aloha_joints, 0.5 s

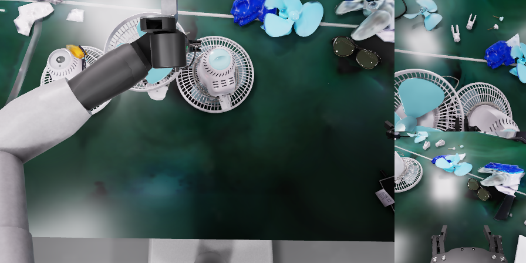R joints -22 24 47 -110 0 34 68, 371 -425 162, 76 30 -57, 38 -93 1, 70. L joints -69 23 78 -80 -128 29 68, 563 58 139, 46 -7 -89, 0 -100 8, 7. Camera 147 -4 851, 27 4 -96, 1 -100 -4
[-1.200, 0.406, 1.353, -1.403, -2.237, 0.502, 1.180, 0.10, -0.384, 0.418, 0.826, -1.926, -0.002, 0.602, 1.181, 1.00]

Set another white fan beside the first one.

[-1.243, 0.350, 1.436, -1.349, -2.260, 0.484, 1.200, 0.00, -0.384, 0.418, 0.826, -1.926, -0.002, 0.602, 1.181, 1.00]
